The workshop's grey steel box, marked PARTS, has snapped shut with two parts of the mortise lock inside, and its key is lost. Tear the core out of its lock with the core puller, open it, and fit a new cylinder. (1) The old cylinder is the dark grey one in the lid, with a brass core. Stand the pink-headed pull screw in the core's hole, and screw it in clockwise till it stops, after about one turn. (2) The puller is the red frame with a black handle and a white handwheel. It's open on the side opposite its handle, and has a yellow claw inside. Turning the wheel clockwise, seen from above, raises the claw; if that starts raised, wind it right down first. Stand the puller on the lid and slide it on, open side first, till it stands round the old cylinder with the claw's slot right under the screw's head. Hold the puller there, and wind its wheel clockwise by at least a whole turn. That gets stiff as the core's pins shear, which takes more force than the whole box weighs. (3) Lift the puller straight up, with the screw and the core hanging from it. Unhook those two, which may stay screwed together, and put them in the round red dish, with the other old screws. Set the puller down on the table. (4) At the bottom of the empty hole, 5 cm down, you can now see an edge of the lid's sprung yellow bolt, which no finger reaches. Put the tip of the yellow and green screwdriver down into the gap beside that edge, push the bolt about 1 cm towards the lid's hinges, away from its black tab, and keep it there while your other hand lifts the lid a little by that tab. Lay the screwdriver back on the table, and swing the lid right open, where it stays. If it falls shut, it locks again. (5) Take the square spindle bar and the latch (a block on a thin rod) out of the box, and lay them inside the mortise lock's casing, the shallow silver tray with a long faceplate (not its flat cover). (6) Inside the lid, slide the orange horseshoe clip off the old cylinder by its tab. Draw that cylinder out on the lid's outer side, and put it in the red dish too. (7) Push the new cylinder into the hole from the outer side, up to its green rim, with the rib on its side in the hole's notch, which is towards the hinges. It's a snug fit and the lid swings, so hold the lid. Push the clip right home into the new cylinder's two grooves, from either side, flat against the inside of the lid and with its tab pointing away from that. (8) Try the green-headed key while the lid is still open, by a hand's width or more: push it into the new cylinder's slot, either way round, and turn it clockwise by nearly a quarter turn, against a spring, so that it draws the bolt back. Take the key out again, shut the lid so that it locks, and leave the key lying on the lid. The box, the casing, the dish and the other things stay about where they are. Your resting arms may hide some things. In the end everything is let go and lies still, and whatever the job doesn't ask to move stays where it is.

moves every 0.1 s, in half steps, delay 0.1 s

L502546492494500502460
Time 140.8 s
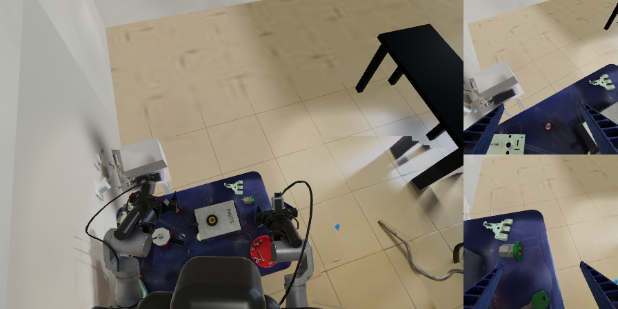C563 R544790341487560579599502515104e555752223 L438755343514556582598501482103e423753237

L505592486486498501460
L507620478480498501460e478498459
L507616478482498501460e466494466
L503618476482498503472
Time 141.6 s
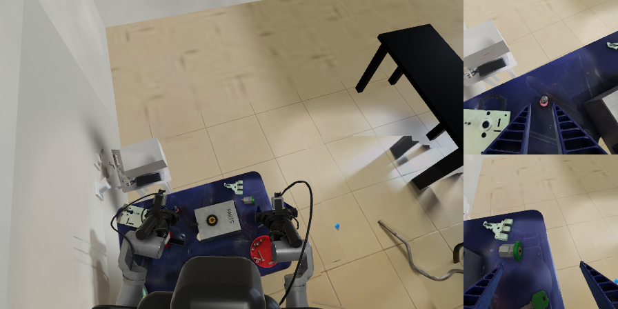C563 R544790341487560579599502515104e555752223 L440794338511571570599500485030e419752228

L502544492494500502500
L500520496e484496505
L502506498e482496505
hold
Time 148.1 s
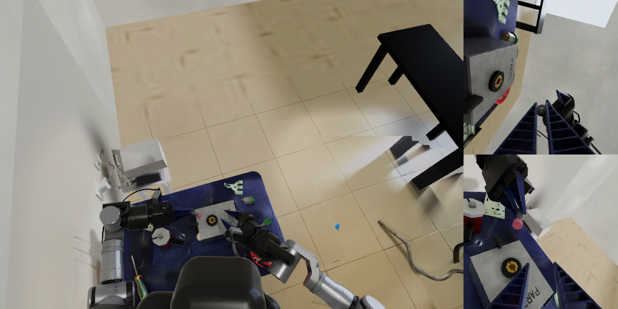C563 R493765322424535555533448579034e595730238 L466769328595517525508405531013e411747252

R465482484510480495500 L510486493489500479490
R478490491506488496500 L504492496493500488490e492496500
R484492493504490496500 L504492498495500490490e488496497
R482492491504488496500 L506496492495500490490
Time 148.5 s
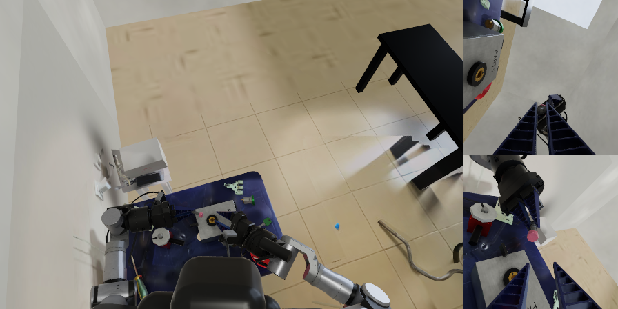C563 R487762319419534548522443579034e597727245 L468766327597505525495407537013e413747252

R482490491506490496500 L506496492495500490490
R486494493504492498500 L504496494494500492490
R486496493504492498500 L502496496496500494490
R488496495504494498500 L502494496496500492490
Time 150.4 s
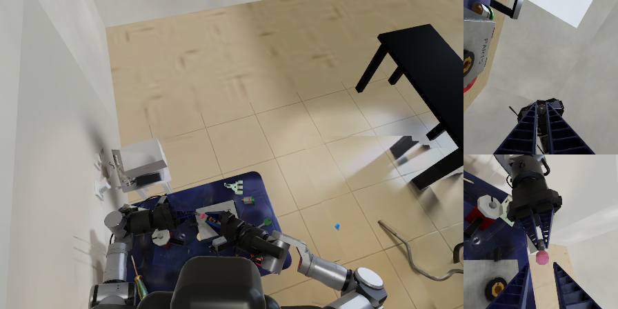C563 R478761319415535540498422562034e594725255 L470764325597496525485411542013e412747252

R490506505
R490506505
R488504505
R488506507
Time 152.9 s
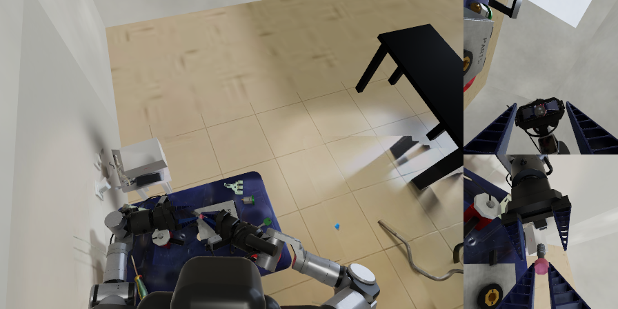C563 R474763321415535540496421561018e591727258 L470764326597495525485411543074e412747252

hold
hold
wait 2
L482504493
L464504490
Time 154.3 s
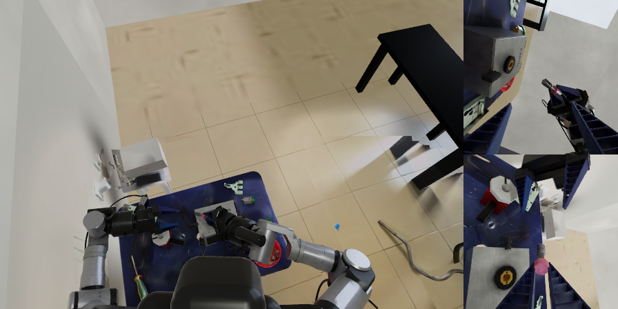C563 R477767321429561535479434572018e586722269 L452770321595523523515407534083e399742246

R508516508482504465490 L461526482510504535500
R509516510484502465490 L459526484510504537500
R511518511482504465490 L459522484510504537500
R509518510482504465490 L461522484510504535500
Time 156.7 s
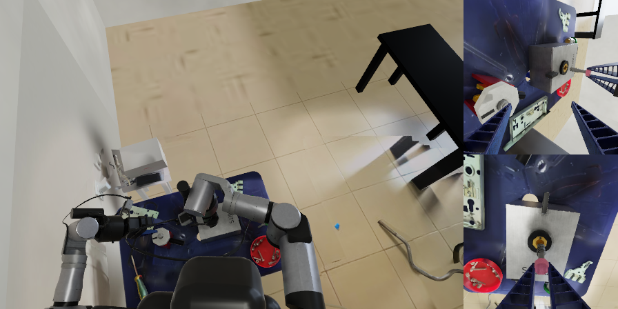C563 R483781324500600500459500591018e538701296 L436780314573563525560423519083e387734236

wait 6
R504506500
R504512500
R504512500
R504512500
R502514500
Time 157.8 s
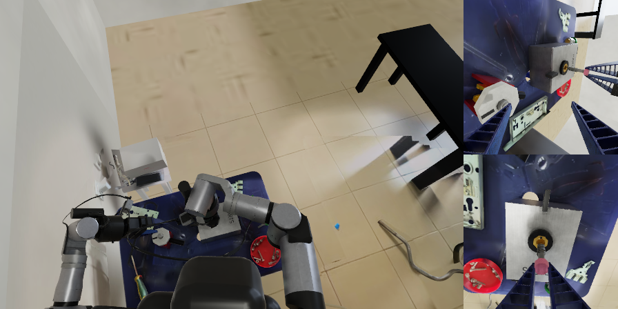C563 R484782325500600500459500591019e538702296 L436780314573563525560423519083e387734236

R502512498
R500510498
R498510500e496494502
R498514498e494496502
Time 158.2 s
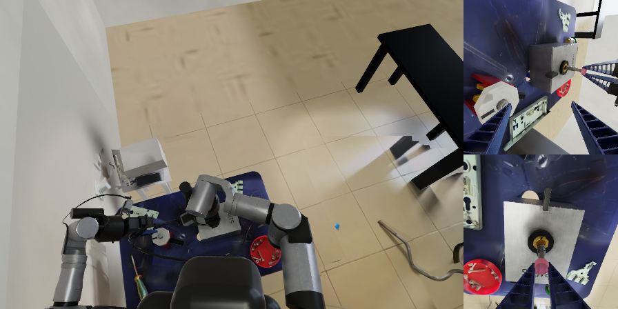C563 R484784324500600499459501591019e539703296 L436780314573563525560423519083e387734236

R498512500
R498510498
R498512498
R498514498
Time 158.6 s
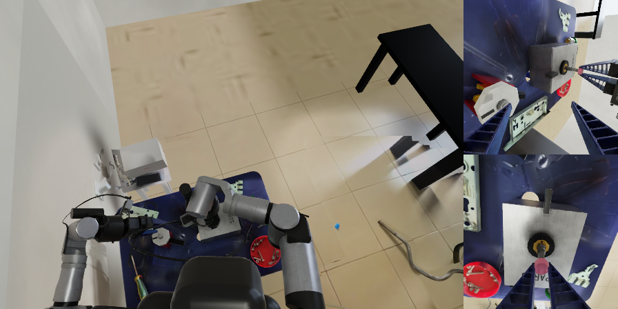C563 R484786324500600500459500591019e538703296 L436780314573563525560423519083e387734236

R498512496
R498512496
R496514498
R498514498
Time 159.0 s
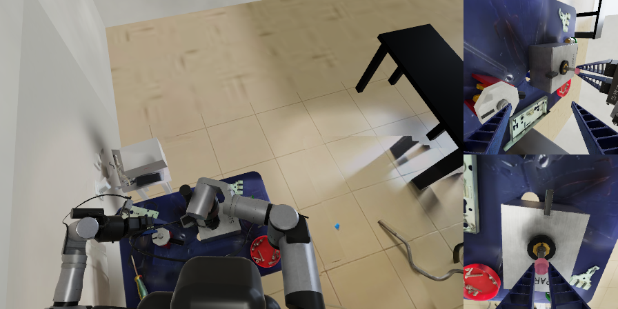C563 R484788324500600500459500591019e538704296 L436780314573563525560423519083e387734236

R498514498
R498514498
R498514498
R498508498
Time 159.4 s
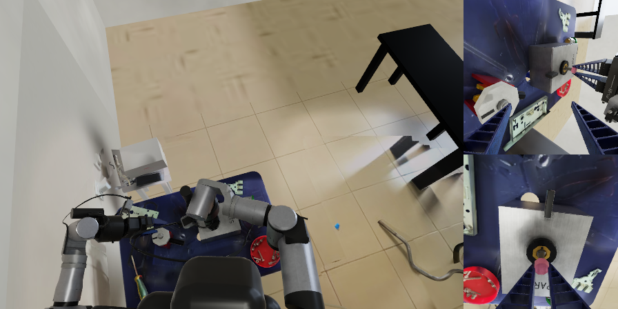C563 R484791324500600500459500591019e537705295 L436780314573563525560423519083e387734236

R498506498
R500500500
hold
R500498500
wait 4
R496500498
R494500498
R494502498500542500490
R496502498500586500490
R496502500500600500490
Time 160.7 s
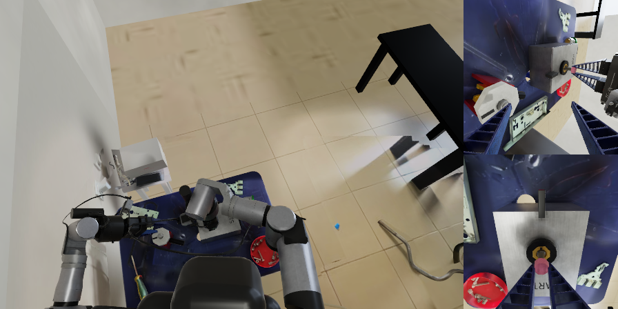C563 R484791324500600500480500598019e536705295 L436780314573563525560423519083e387734236

R498502500500598500490
R498502500500598502490
R498504500500598502490
R498504500500598502490
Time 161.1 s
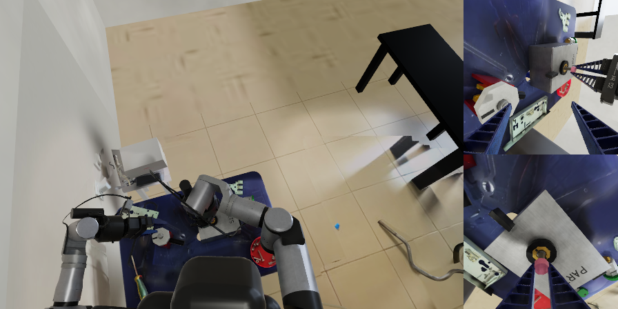C563 R483791324500600500552500586019e534707294 L436780314573563525560423519083e387734236

R498502498498598500490
R498502498498598500490
R498504500500600500490
R498504500500600502490
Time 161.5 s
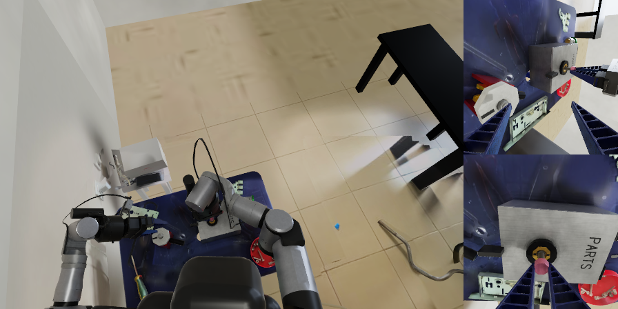C563 R483791323500600500596500528019e534709293 L436780314573563525560423519083e387734236

R498502500500598502490
R498502498500596502490
R498502498500598500490
R498502498500598500490
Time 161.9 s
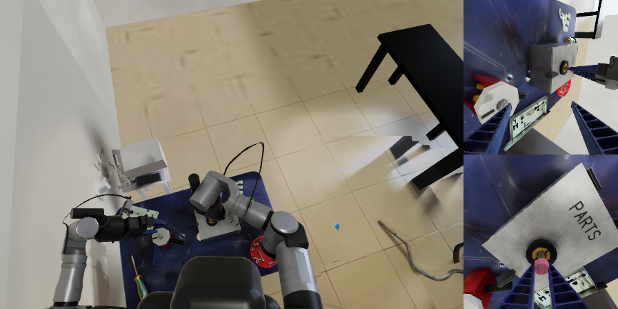C563 R483792324500600500589500455019e537712292 L436780314573563525560423519083e387734236

R498502498500596502490
R498502498500598502490
R498502498500598502490
R498502498500596502490
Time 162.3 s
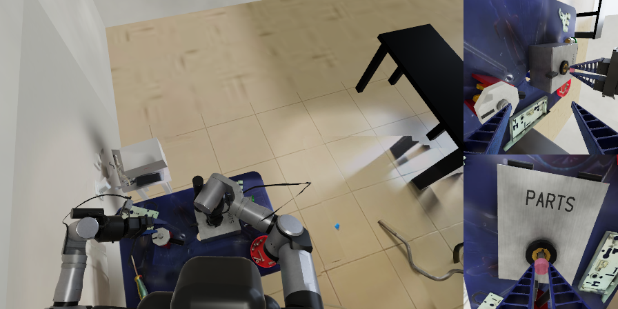C563 R483792324500600501535500406019e540716291 L436780314573563525560423519083e387734236

R498502498500598500490e512512495
R498502498500598500490e508510494
R498502498500596500490
R498502496500596502490
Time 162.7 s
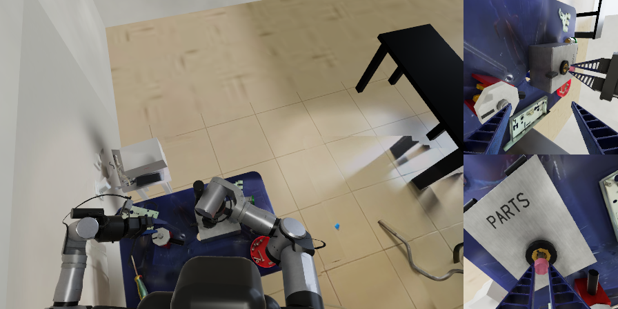C563 R483792325501600501462501407019e542719289 L436780314573563525560423519083e387734236

R498502496500596502490
R498502498500598500490
R496502498500598500490e488506495
R496502496500554500490e496498502
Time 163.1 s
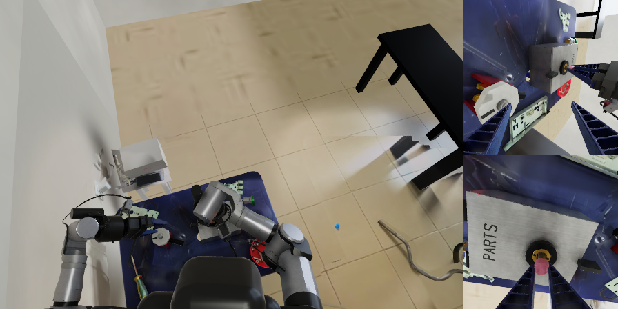C563 R483793325501600501410501457019e541723286 L436780314573563525560423519083e387734236

R498502498500510500490
hold
hold
R498500498500500500514
R498500498500500500512
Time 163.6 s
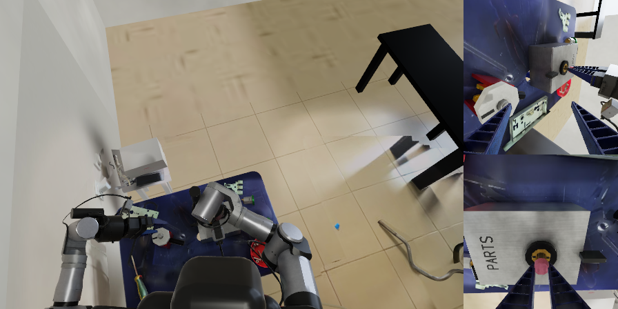C563 R483793325501600501404501470019e541723287 L436780314573563525560423519083e387734236

R498500498500500500510
hold
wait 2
R500500500500454500500
R500500500500410500500
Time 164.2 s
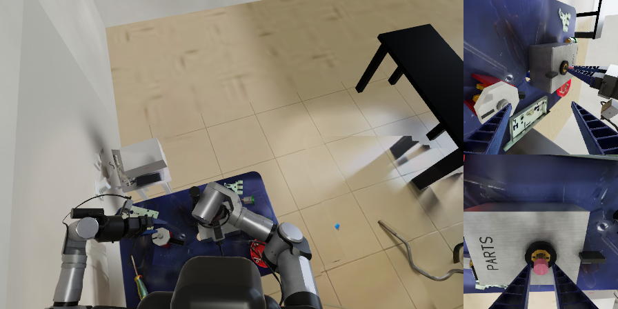C563 R483793324501600500407501464030e541723287 L436780314573563525560423519083e387734236

R504500504500398500500
R502500504500398500500
R506502506502398500500
R506502506502398500500
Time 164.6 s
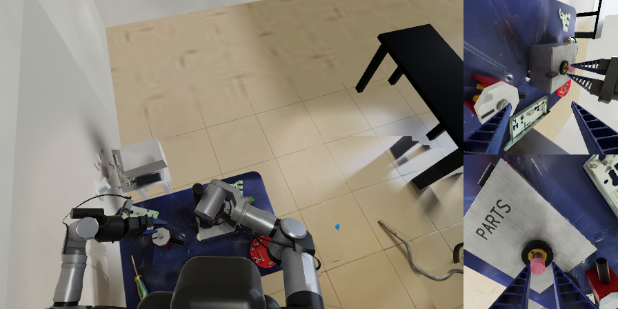C563 R482793324500600500457500410030e543718290 L436780314573563525560423519083e387734236

R504500504500398498500
R504500506500398498500
R502500506500398500500
R502500504502398500500
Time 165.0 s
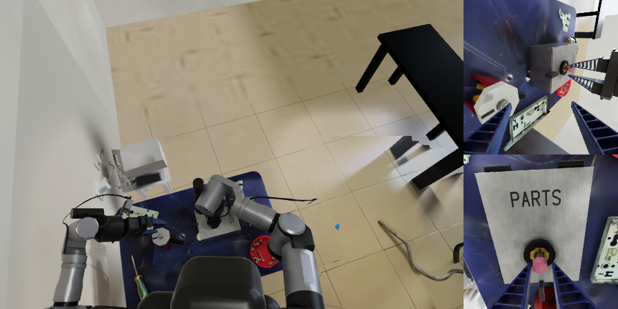C563 R482793324500600500534500406030e541714292 L436780314573563525560423519083e387734236

R502500504502398500500
R502502502500398498500
R502500504500444498500
R500500504500488500500
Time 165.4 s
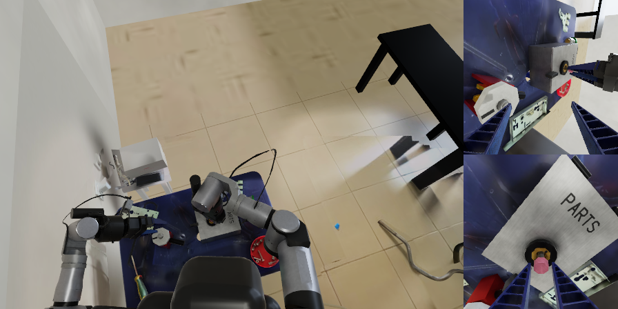C563 R482793323500600500587500451030e538711293 L436780314573563525560423519083e387734236

hold
hold
R504500502500500500470
R504500502500500500470
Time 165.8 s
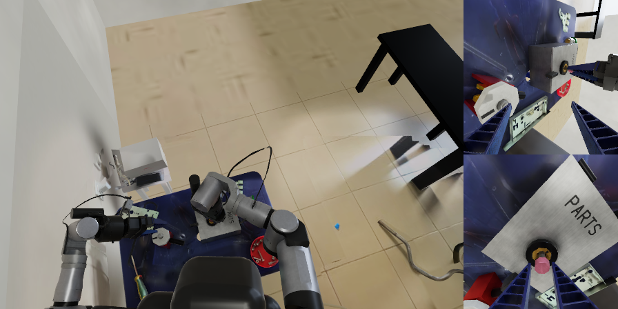C563 R482793324500600500589500454024e537710293 L436780314573563525560423519083e387734236

R504500502500500500482
R502502500500500500482
R502502500500542500482
R502502500500584500490
R502502500500596500490
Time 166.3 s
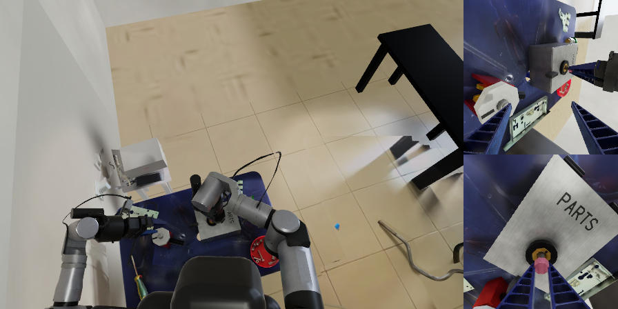C563 R483793324500600500576500435018e539711293 L436780314573563525560423519083e387734236

R502502500500596500490
R500500500500500500490
R500500500500500500490
R500500502500524498490
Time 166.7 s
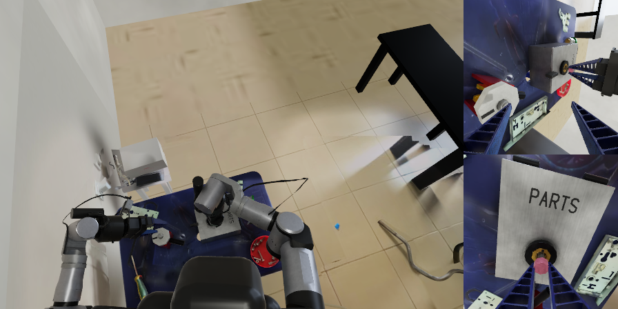C563 R482793324500600500547500412019e541713293 L436780314573563525560423519083e387734236

R500500500500510500490
hold
hold
R500500500500500500517
R500500500500500500517
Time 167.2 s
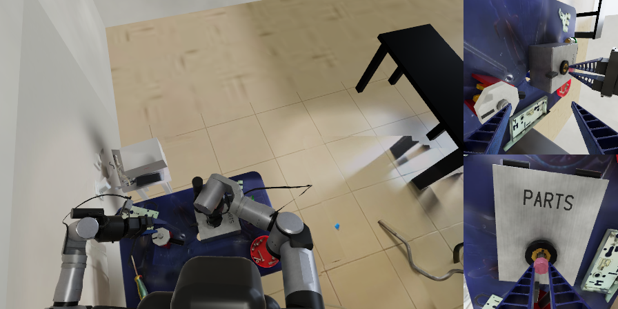C563 R482793324500600500540500409020e541713293 L436780314573563525560423519083e387734236

R500500500500500500515
hold
hold
hold
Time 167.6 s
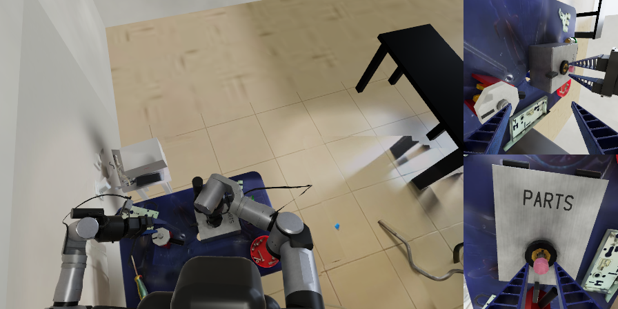C563 R483793324500600500540500409035e541713293 L436780314573563525560423519083e387734236

hold
R500486500
R500474500
R502466506504494498500
R504468508508486496500
R505470510514476495500
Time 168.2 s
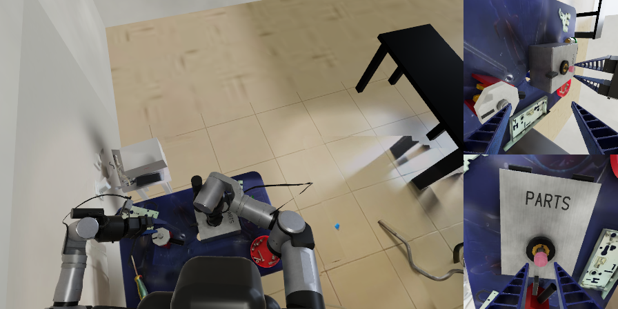C563 R483788325501600502543501410035e542711293 L436780314573563525560423519083e387734236

R509472512518468491500
R511472515519466489500
R511474515519466489500
R511474515519466489500e511468511
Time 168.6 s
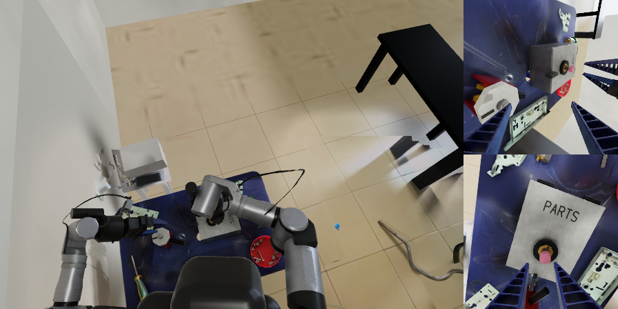C563 R485782327505599515562508422035e543707295 L436780314573563525560423519083e387734236

R509474512519464489500e511466511
R509472514519464489500 L508502508502516502500
R511474513519466489500 L515504517504532504500
R511474513519466489500 L519500525506538504500
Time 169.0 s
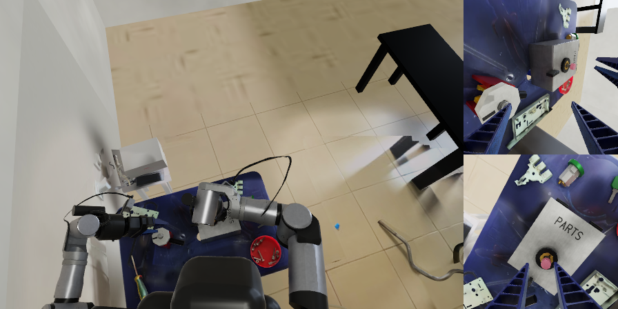C563 R487777330507595529580512441035e546702297 L437781315574564519563423513083e387734240

R509474512519466489500 L519502523504538504500
R507478510519466489500 L519502523504538504500
R506480506517464489500 L519504525504540504500
R502486500516464491500 L519504523504538504500
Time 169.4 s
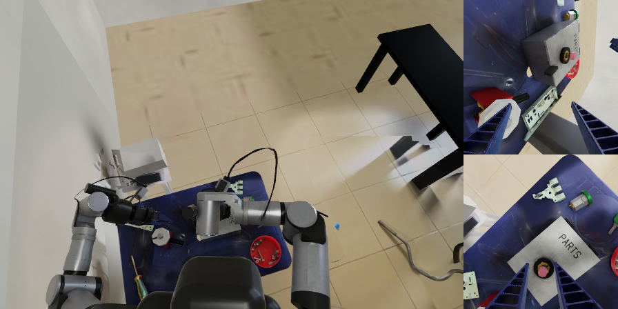C563 R489772333506590543593511464035e549698297 L441782319575566500566425491083e390730258

R498488500516464491500 L519502523504538504500
R494494492515464489500 L515504519506538506500e536456582
R492494492517464489500 L515504517506536508500e538454572
R491500486514464491500 L503508510507534512500
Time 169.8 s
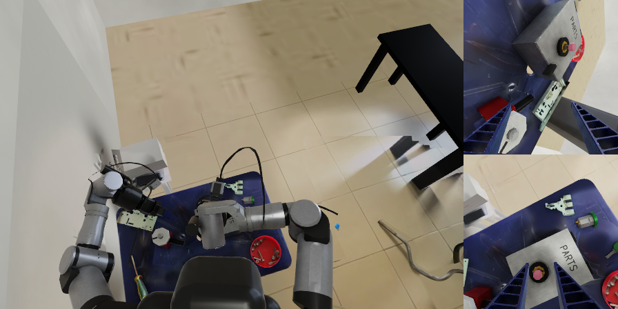C563 R488770332499584554599507490035e552696298 L444783323570569483563429470083e398723275

R489504483512464491500 L504506504509532512500
R487508481515464489500 L500506496511532515500
R485508479515464489500 L498508492513532515500
R485510475513464489500 L495508488517530517500
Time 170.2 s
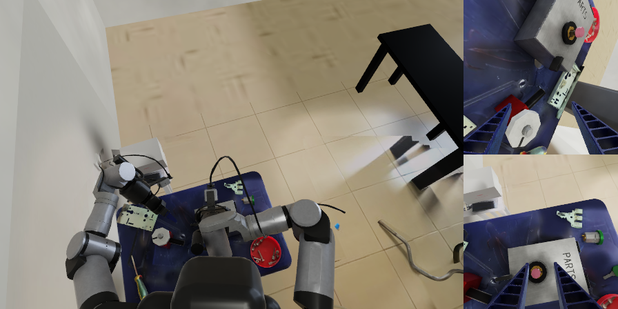C563 R486770330491579561599501513035e553695298 L444784323559576474561436453083e403719282

R485510477513464489500 L489508483519528519500e467486486
R485510477513464489500e506510496 L485510477521528519500e455484480
R485510479513464489500e508512496 L480514469521528523500
R487512477512464491500 L484512469521528521500
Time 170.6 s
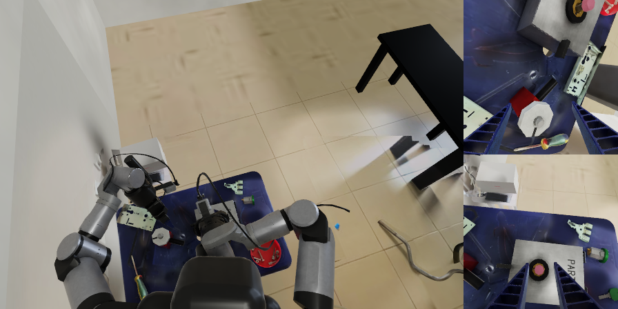C563 R481771326479573565590489541035e553696298 L441786319541588475557455431083e396717279

R487512477512464491500 L483512471521528521500
R487512475513464489500 L485512471521526521500
R487510477515464489500 L485512471521526521500e469480480
R487510477515464489500 L483510471521528521500e469478482
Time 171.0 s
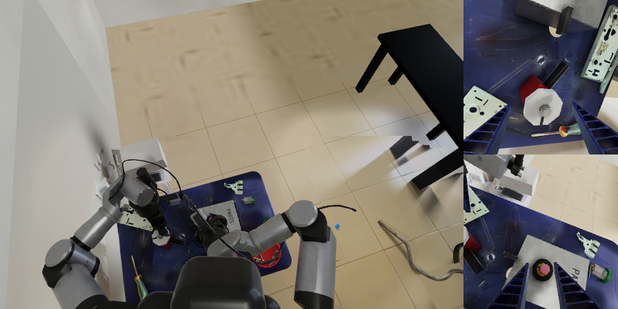C563 R478773321466568565576478562035e555696297 L437789314522596484548475416083e390716274

R487512477513464489500 L481510471521528521500
R487510479513464489500e520516493 L486510469521528519500
R489510479513466489500e526524491 L486512469521528521500
R487512477510468491500 L495506480511516511500
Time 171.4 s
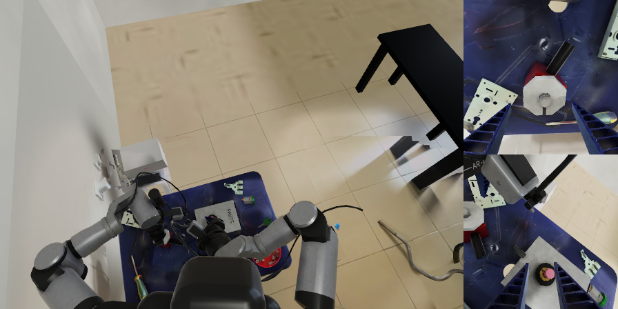C563 R475775318455564562555465576035e557697297 L433792309504600498533496406083e385713270

R485512477512464491500 L503502488
R487512477515464489500e522512493
R489512477513466489500e527518489
R483516477510468493500
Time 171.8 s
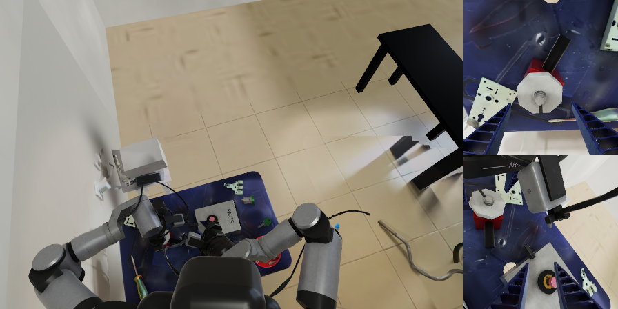C563 R471776313444562555531454583035e560699296 L432792307501600500529500404083e384713269

R479518481514470493500
R473540481518476495500e503560480 Le498490506
R461552478518480501500e502592468 Le498488506
R451576476516490507500
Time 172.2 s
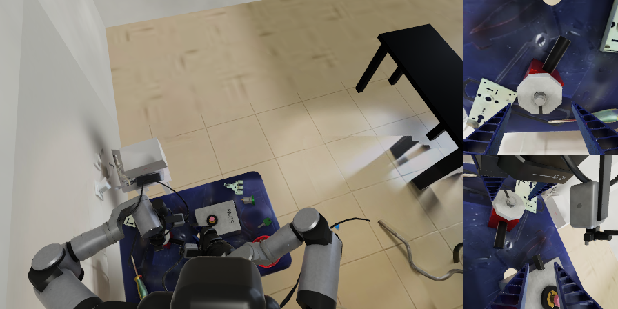C563 R466779310436558550513443582035e561704294 L433792307502600500529500404083e384712269

R441584481522494509500
R447588477518496509500e474620423
R457582482516498507500e482608413
R472560493510502504500
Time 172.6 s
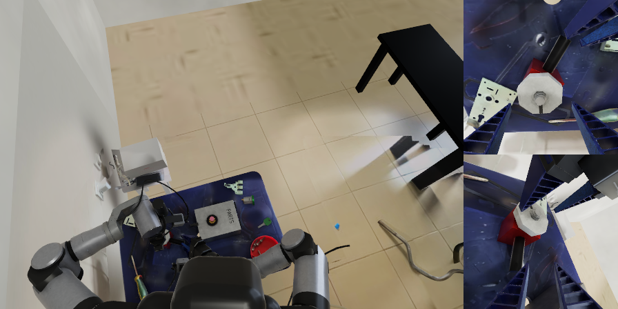C563 R453796304428545553511432573035e555728282 L432792307502600500529500404083e384712269

R480540495506500502500
R492518500e499524472
R500510496e509516478
R504504502
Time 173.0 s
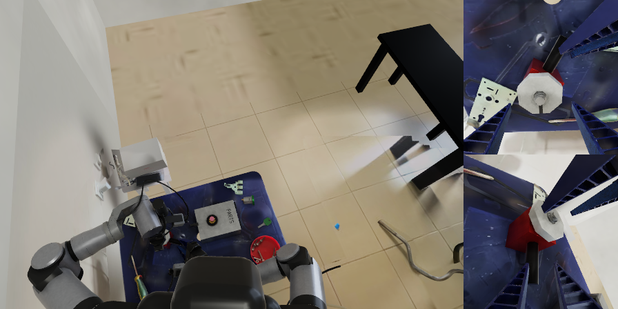C563 R449802303427541555513429570035e553737273 L432792307502600500529500404083e384711269

R502502504
hold
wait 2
R500516502 L498510500
R498526504500502500500 L498518502500498500500
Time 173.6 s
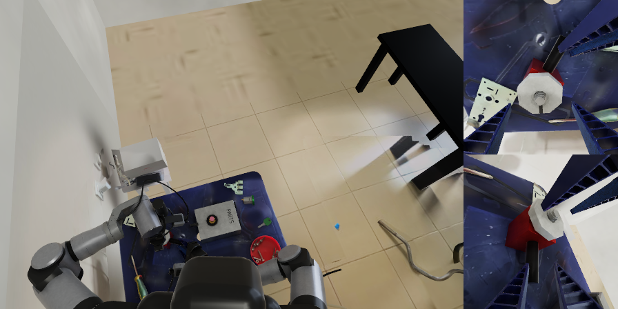C563 R449803304427541555513429570035e553738272 L432792307502600500529500404083e384712269

R498522500e498522470 L498516500
R496518502e500522468 L500516498500498502500
R496516506498504502500 L498518500500496502500
R494514506 L498518498
